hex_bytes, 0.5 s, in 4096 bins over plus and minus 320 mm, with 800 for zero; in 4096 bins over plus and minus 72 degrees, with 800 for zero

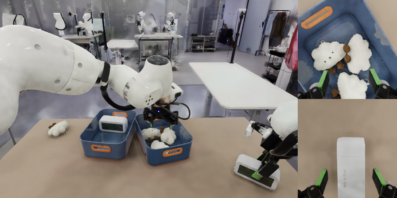R 387 505 480, -27 94 20, 60 0 80, 83. L 54 451 675, 8 94 34, 97 1 -24, 75. Camera 554, 0 42 91, 100 0 0

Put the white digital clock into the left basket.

7FC7FE80080080080001284E49C7687E17F885A1B3
